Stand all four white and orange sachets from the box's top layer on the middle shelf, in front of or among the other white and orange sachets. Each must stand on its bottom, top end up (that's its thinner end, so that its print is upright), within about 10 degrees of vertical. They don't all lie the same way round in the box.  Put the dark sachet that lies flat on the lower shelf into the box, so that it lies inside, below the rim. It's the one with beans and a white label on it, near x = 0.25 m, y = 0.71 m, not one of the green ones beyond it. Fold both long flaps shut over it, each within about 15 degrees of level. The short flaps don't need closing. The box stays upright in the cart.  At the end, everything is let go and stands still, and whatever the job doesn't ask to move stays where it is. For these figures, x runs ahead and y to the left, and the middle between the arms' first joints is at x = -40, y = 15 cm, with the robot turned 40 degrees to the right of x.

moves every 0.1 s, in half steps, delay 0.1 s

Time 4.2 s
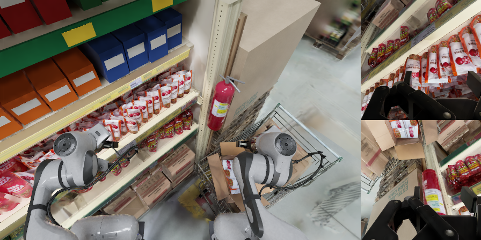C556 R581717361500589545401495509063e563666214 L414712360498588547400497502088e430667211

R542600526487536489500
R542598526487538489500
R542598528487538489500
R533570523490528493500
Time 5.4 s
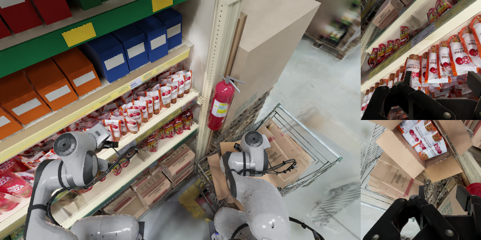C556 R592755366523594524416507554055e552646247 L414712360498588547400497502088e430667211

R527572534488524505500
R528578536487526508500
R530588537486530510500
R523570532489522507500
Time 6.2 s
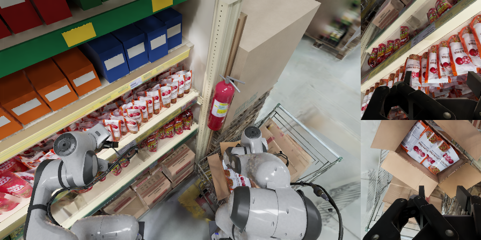C556 R598776370519598507432508572055e562641277 L414712360498588547400497502088e430667211

R527600540488530524500
R526594537490528524500
R528596538489530528500
R528598538490532531500
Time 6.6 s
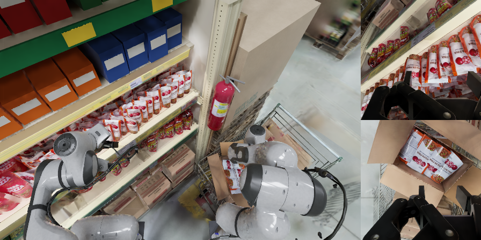C556 R601787372510599500440506580055e571643291 L414712360498588547400497502088e430667211

R523584534492526527500
R525588533490524531500
R525590533491526535500
R523574528492520531500
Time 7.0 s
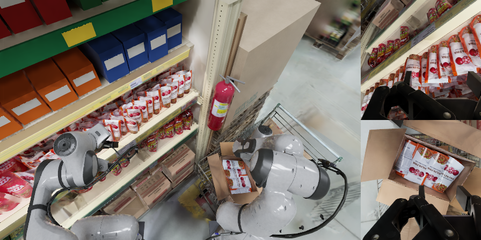C556 R604799375496600496452502588055e582648303 L414712360498588547400497502088e430667211

R523578526490520532500
R523584528489522536500
R515566526492518531500
R516574530491520535500
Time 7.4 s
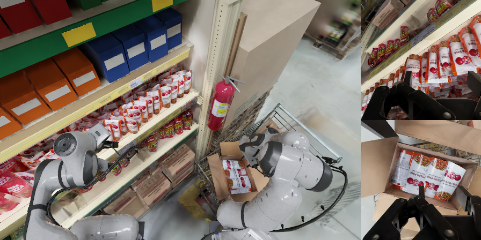C556 R608811377479598492464500593055e595657313 L414712360498588547400497502088e430667211

R516582530492522539500
R512566529494518534500
R513574531494518534500
R511582531494520534500
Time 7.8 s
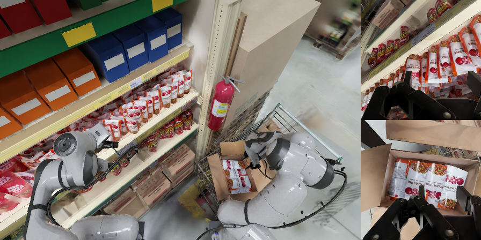C556 R610820379466594491473499596055e604666318 L414712360498588547400497502088e430667211

R509580532494520534500
R507588532496518532500
R508596530497516530500
R506600527497516529500
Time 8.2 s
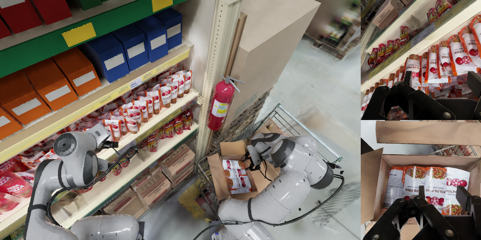C556 R612833381452587492484500599055e614680322 L414712360498588547400497502088e430667211

R505580525499512523500
R504580522499508516500
R500574519500506513500
R499568516501504511500
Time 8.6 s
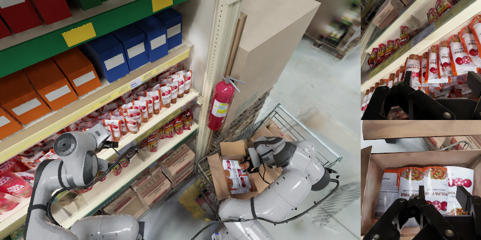C556 R612845382445583494490501599055e621692325 L414712360498588547400497502088e430667211

R500562515501502511500
R503554511500502508500
R503544511500502506500
R503536509
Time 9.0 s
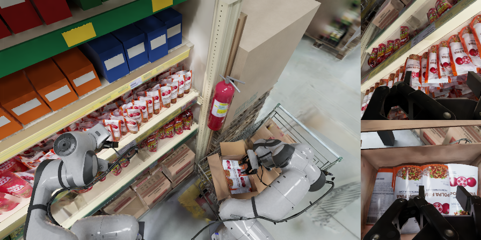C556 R611854383443582494491501600055e623700327 L414712360498588547400497502088e430667211

R501528509
R502524507
R502524507
R502524507
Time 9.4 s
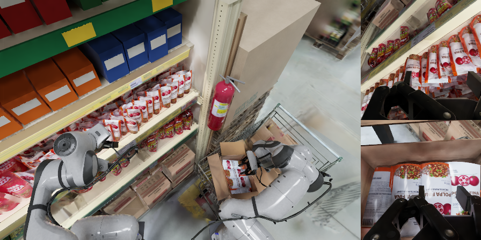C556 R611857383442581495492501600055e623704328 L414712360498588547400497502088e430667211

R502524507
R502520507
R505516506
R505510506
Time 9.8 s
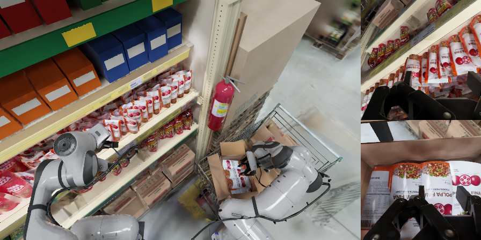C556 R611859383441581495492500600055e624706328 L414712360498588547400497502088e430667211

R505508506
R505506506
R503506505
R503506505
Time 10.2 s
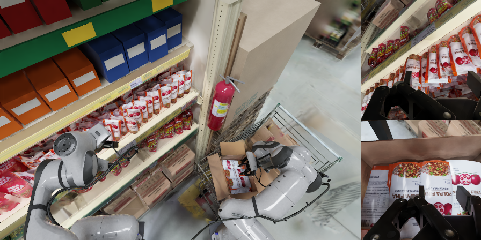C556 R611860383442581495492500600055e624707328 L414712360498588547400497502088e430667211

R499504502
hold
hold
hold
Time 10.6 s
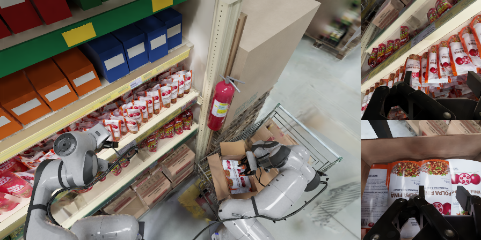C556 R611860384442581495491500600055e623708329 L414712360498588547400497502088e430667211

hold
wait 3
R496518505
R493538510
R486566517500502500500
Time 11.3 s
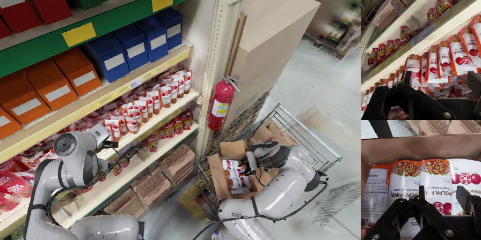C556 R611861384441581494491500600055e623710330 L414712360498588547400497502088e430667211

R481582519
R484576518501504498500
R487570515
R492560512
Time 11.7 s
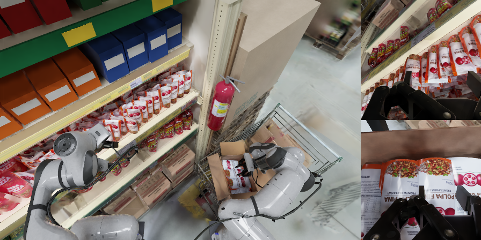C556 R608870385440580494492501600055e622716331 L414712360498588547400497502088e430667211

R496552511
R497544510
R501534511
R500528508
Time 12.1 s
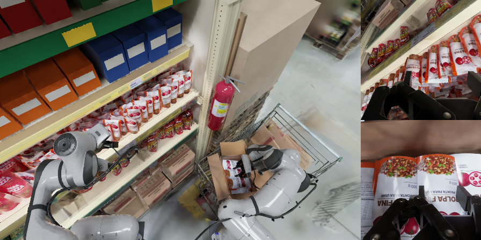C556 R606876385440580495492501600055e622722332 L414712360498588547400497502088e430667211

R500526506
R499524504
R499526502
R497526501
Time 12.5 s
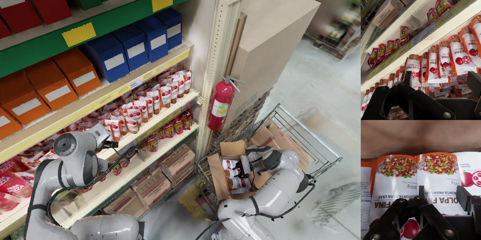C556 R605879385440580495493501600055e621725333 L414712360498588547400497502088e430667211

R499524504
R501518504
R504514508
R504510508
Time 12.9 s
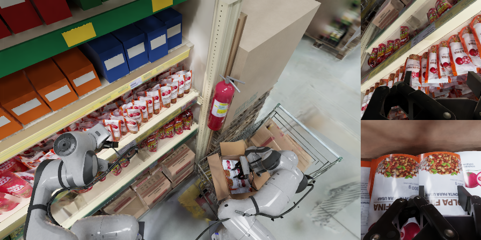C556 R604881384440580495493501600055e621726333 L414712360498588547400497502088e430667211

R504510508
R504510508501500496460
R505510506501500496460
R503510503501500496460
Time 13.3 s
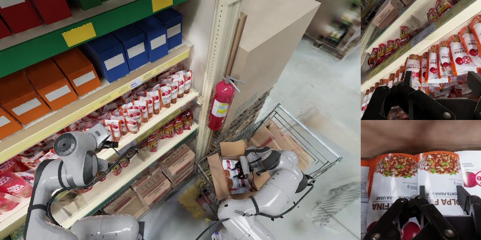C556 R605881385440580495493500600044e621726333 L414712360498588547400497502088e430667211

R501512498501500498460
R502512494501500498464
R502512494501500498464
R502512494501500498464
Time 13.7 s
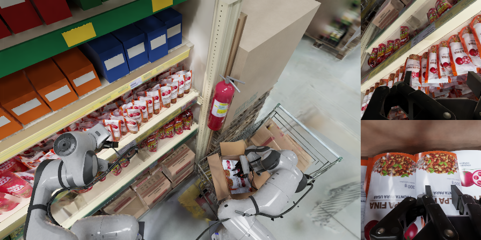C556 R605881386440580495493500600036e621726333 L414712360498588547400497502088e430667211

R502512494
R502512494
R502512494
R502512494
R502512494
R502512494
R502512494
R502512494
R502512494
R502512494
R502512494
R502512494
R494490494
R486466491
R484424491
R484384491
R484340491
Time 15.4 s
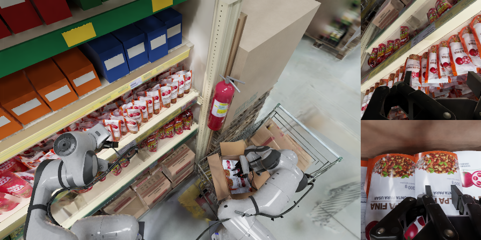C556 R604878386442581496493500600035e620721333 L414712360498588547400497502088e430667211

R488356490
R488338486
R477330478
R473362473
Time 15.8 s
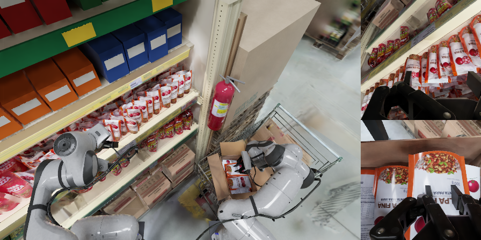C556 R605863388443582497492498600035e620709333 L414712360498588547400497502088e430667211

R465350470497498503490
R445346468499494502490
R422336469502490501490
R432366468502492501490
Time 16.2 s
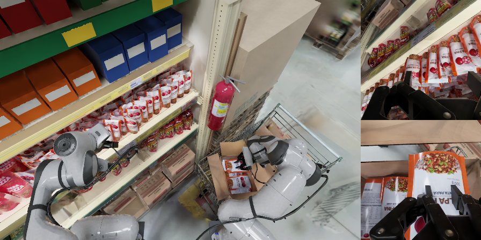C556 R601847389443582497490496599035e617695330 L414712360498588547400497502088e430667211

R415376465505488497490
R399388462509484492490
R390404463509482490490
R389414465511480491490
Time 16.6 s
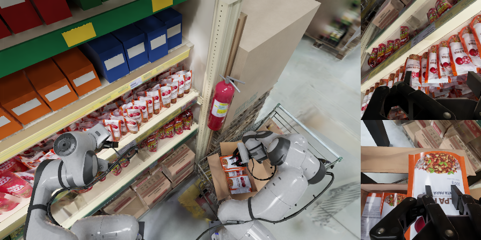C556 R589833389444583498484492598035e611681327 L414712360498588547400497502088e430667211

R400422465510480488490
R431438466507484490490
R437442468509486490490
R436442470509484490490
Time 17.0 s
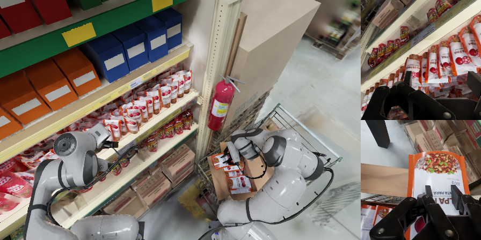C556 R574825389448585497475488596035e603673326 L414712360498588547400497502088e430667211

R425438472511482491490
R439446473509486492490
R437444474509486490490
R435444473509484490490
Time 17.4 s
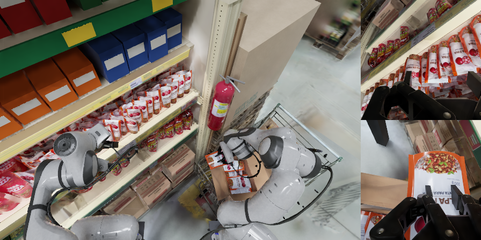C556 R563820388450586499468483593035e598668324 L414712360498588547400497502088e430667211

R427440473512482489490
R441448473509484490490
R439448473512484489490
R439446473512482487490
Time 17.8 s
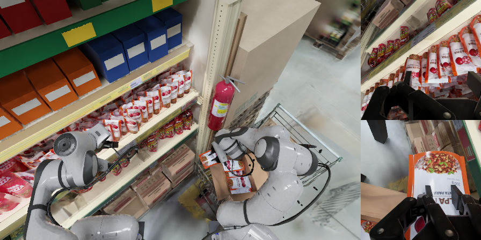C556 R552815389452588500461479590035e592664323 L414712360498588547400497502088e430667211

R431444474515480486490
R448452473512484487490
R445450474514482488490
R443450474517480486490
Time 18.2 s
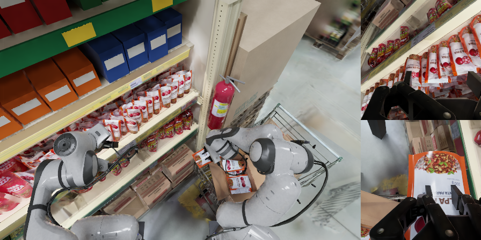C556 R541809388455589502454474585035e586660321 L414712360498588547400497502088e430667211

R436448476519478485490
R453456477514482488490
R449456476515482486490
R448454478519480485490
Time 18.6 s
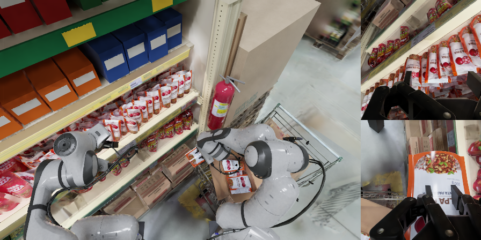C556 R528803388457590506444469577035e580656319 L414712360498588547400497502088e430667211

R439450481522478484490
R456458480517482486490
R454458479519480485490
R452456481522478484490
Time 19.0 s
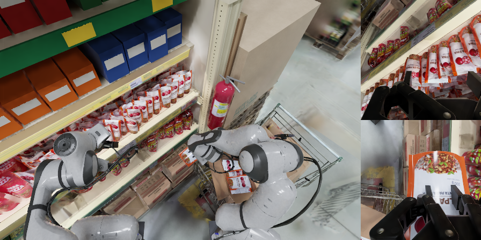C556 R518798388460591510436465568035e573654316 L414712360498588547400497502088e430667211

R447456483524476484490
R438452483528474484490
R436450484531472482490
R446454485528474484490
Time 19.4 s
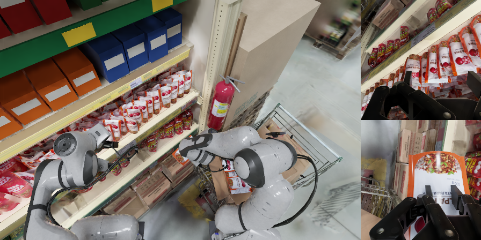C556 R507794388462591516429460558035e568652314 L414712360498588547400497502088e430667211

R445454487529472482490
R445452489531470482490
R457458491528476484490
R452456491530476484490
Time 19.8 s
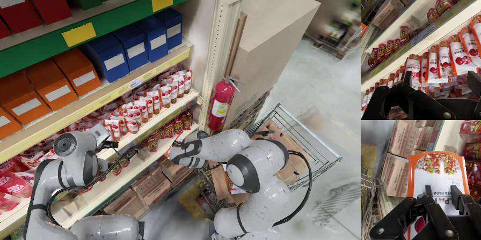C556 R495788387464590523419458541035e561650311 L414712360498588547400497502088e430667211

R447452494533474483490
R460458494529478486490
R449452495531476489490
R442446497533474487490
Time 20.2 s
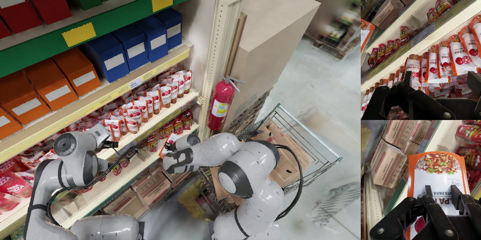C556 R485785387466589530413458524035e553650308 L414712360498588547400497502088e430667211

R459454498528480490490
R446448498530476491490
R433440500535472490490
R449448501528476492490
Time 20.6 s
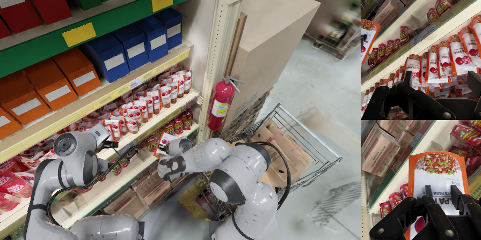C556 R477781387466586538409460509035e546650304 L414712360498588547400497502088e430667211

R443446501530472492490
R438446504534470492490
R458456506527478494490
R448456505530476492490
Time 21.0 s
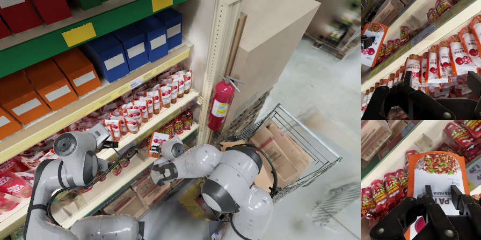C556 R466774386463581547407465488035e539650299 L414712360498588547400497502088e430667211

R437458506532472491490
R453466510528478492490
R443466509530474492490
R435462513535472490490
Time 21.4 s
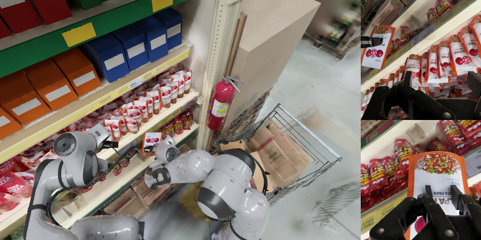C556 R458770385461576551408470475035e534651296 L414712360498588547400497502088e430667211

R452468514528478492490
R441464513530476492490
R433460513532472491490
R450466514527478494490
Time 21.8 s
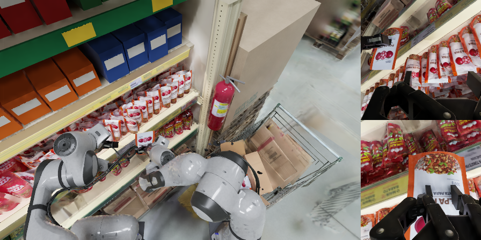C556 R449766386457571556411478459035e530652295 L414712360498588547400497502088e430667211

R441462513530476492490
R433460515535472490490
R447464515530476492490
R438470525527478494490
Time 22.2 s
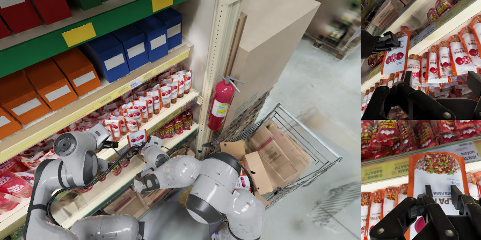C556 R439761386452564560417489445035e525655295 L414712360498588547400497502088e430667211

R432474537525478493490
R426474548525480493490
R426484561520484496490
R432496565515490498490
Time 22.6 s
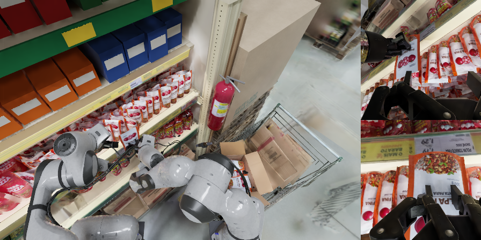C556 R429759390448560561422497437035e520659296 L414712360498588547400497502088e430667211

R442504564509494499490
R457506556506496500490
R468510549
R479512542
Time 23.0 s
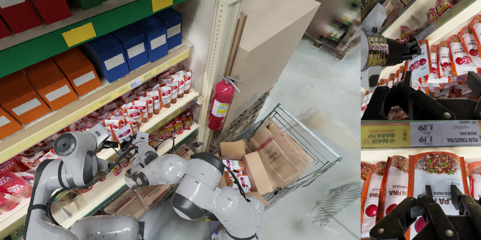C556 R422760395447558562423499436035e515664299 L414712360498588547400497502088e430667211

R485514535
R487510527
R490508520
R491506514
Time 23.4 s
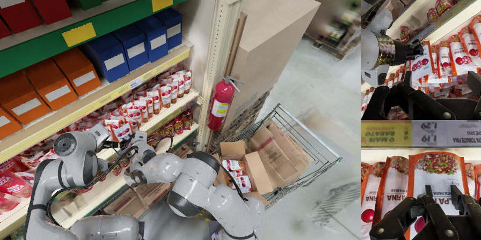C556 R420764399448558563423501436035e512668301 L414712360498588547400497502088e430667211

R495508511
R496508511
R498508512e499508510
R498502512e500506508
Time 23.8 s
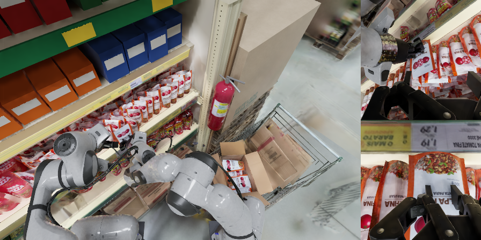C556 R419766399448558562424501435035e511669302 L414712360498588547400497502088e430667211

R501502511
R501502509
R502502507
R503502505
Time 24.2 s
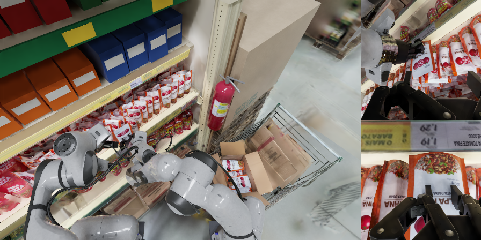C556 R419766400447558562424500435035e511670302 L414712360498588547400497502088e430667211

R503502505
R503502505
R503502503
hold
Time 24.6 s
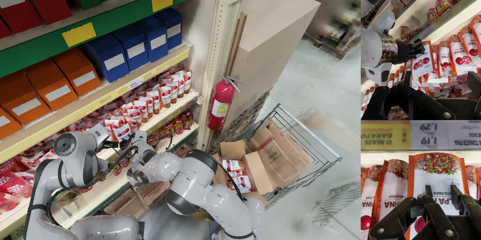C556 R419766400446557562424500435035e511670302 L414712360498588547400497502088e430667211

hold
hold
hold
hold
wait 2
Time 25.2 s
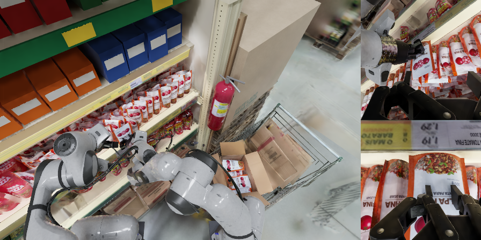C556 R420766401447557562424500435036e511670303 L414712360498588547400497502088e430667211

hold
hold
hold
R499500497499500497532
R499500497499498497532
